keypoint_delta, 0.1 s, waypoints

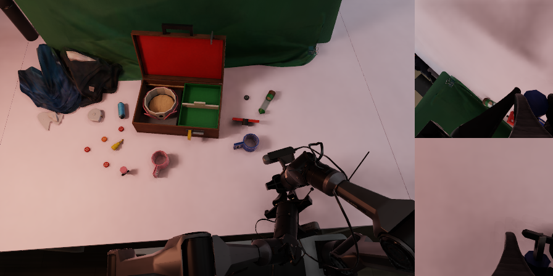R 228 854 231, 4 99 10, 96 -6 26, 37. L 236 854 203, 28 55 79, -75 64 -18, 22. Camera 903, -2 91 42, 100 2 0

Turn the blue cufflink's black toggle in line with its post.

R507497504499499506491501504 L500500499505497502495505500
